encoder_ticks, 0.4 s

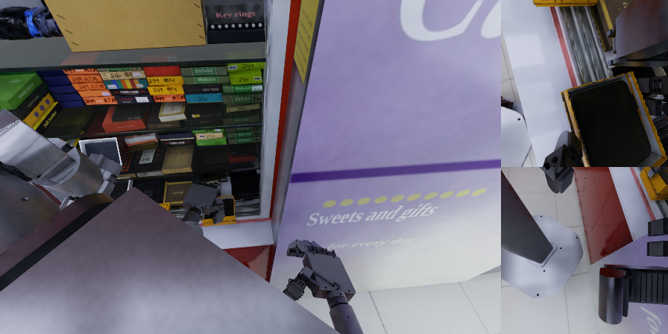R joints -104 101 -153 90 120 32 63, 287 46 167, -38 34 -86, -92 -8 38, 121, tips -60 -29 152, -101 -167 146, -76 -187 143, -6 -90 63. L joints -102 -61 -17 80 55 -80 66, 365 432 70, -7 -19 -98, 60 77 -19, 91, tips -58 64 140, -85 175 130, -53 183 130, -11 105 33. Torso joints 235. Base. Head 34 49. Camera 49 36 879, 54 37 -75, 57 -82 0
865,3201,312,3072,3410,2410,2769,121,-60,-29,152,-101,-167,146,-76,-187,143,-6,-90,63,885,1352,1855,2957,2675,1139,2795,91,-58,64,140,-85,175,130,-53,183,130,-11,105,33,235,0,0,2048,2439,2603

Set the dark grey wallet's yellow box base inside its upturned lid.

865,3201,312,3072,3410,2410,2769,124,-60,-30,151,-101,-167,146,-76,-186,143,-6,-90,64,889,1320,1853,2919,2699,1126,2808,84,-58,63,141,-84,175,130,-53,183,130,-11,105,32,235,0,0,2048,2437,2603
